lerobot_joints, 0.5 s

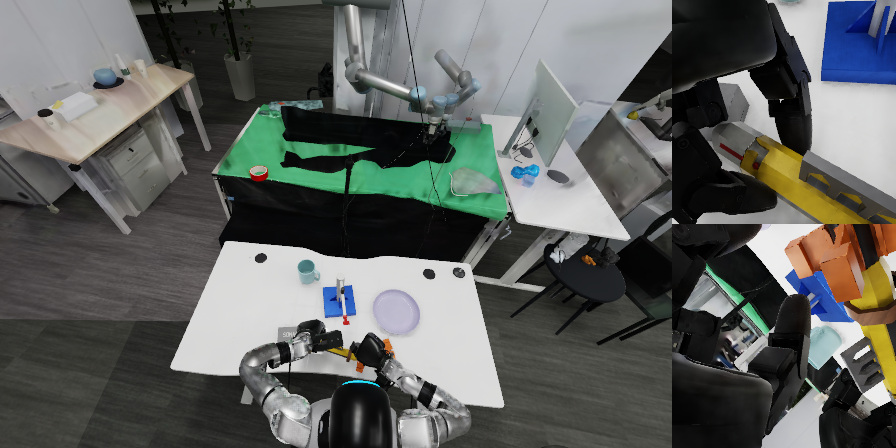R joints -18 -53 52 -29 -81 4 7, 254 -60 119, 49 -9 -86, 25 97 4, 46, tips -11 56 132, -10 111 130, -48 45 62. L joints -53 54 -79 -14 -39 49 24, 270 98 82, -27 -29 -92, -96 19 22, 27, tips 5 -72 131, 6 -104 130, -40 -46 63. Camera -86 56 1163, 66 2 -75, 5 -100 2
{"right_j1.pos": -17.9, "right_j2.pos": -52.5, "right_j3.pos": 51.6, "right_j4.pos": -28.7, "right_j5.pos": -80.9, "right_j6.pos": 3.8, "right_j7.pos": 6.7, "right_grip.pos": 45, "right_thumb_x.pos": -11.1, "right_thumb_y.pos": 56.0, "right_thumb_z.pos": 132.5, "right_index_x.pos": -10.2, "right_index_y.pos": 111.4, "right_index_z.pos": 130.4, "right_middle_x.pos": -47.7, "right_middle_y.pos": 45.5, "right_middle_z.pos": 62.4, "left_j1.pos": -53.1, "left_j2.pos": 54.1, "left_j3.pos": -79.1, "left_j4.pos": -13.9, "left_j5.pos": -38.5, "left_j6.pos": 48.7, "left_j7.pos": 24.1, "left_grip.pos": 27, "left_thumb_x.pos": 5.3, "left_thumb_y.pos": -71.7, "left_thumb_z.pos": 130.6, "left_index_x.pos": 5.9, "left_index_y.pos": -103.6, "left_index_z.pos": 130.3, "left_middle_x.pos": -40.1, "left_middle_y.pos": -46.3, "left_middle_z.pos": 63.0}

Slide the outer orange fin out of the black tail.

{"right_j1.pos": -17.3, "right_j2.pos": -51.1, "right_j3.pos": 53.7, "right_j4.pos": -28.1, "right_j5.pos": -86.1, "right_j6.pos": 4.4, "right_j7.pos": 6.0, "right_grip.pos": 43, "right_thumb_x.pos": -11.0, "right_thumb_y.pos": 56.5, "right_thumb_z.pos": 132.4, "right_index_x.pos": -10.0, "right_index_y.pos": 110.7, "right_index_z.pos": 130.3, "right_middle_x.pos": -47.7, "right_middle_y.pos": 45.5, "right_middle_z.pos": 62.4, "left_j1.pos": -53.1, "left_j2.pos": 54.1, "left_j3.pos": -79.1, "left_j4.pos": -13.9, "left_j5.pos": -38.5, "left_j6.pos": 48.7, "left_j7.pos": 24.1, "left_grip.pos": 0, "left_thumb_x.pos": 5.3, "left_thumb_y.pos": -72.0, "left_thumb_z.pos": 130.4, "left_index_x.pos": 5.9, "left_index_y.pos": -103.7, "left_index_z.pos": 130.4, "left_middle_x.pos": -40.1, "left_middle_y.pos": -46.3, "left_middle_z.pos": 63.0}
